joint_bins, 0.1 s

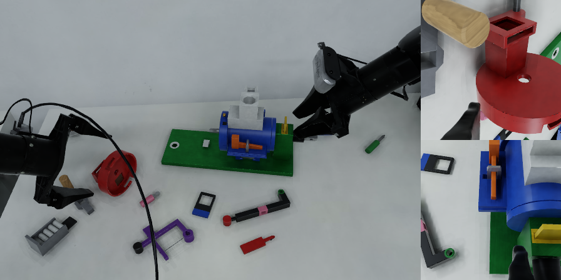R joints 4 126 -92 51 62 -105, 453 -122 105, 11 70 -70, 99 -16 0, 45. L joints 16 105 -53 -69 45 13, 383 248 90, 44 -54 -72, 65 -37 67, 98. Camera -12 20 547, 69 4 -72, 0 -100 -5

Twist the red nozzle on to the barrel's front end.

128 128 128 128 128 128 116 128 128 128 128 128 128 255
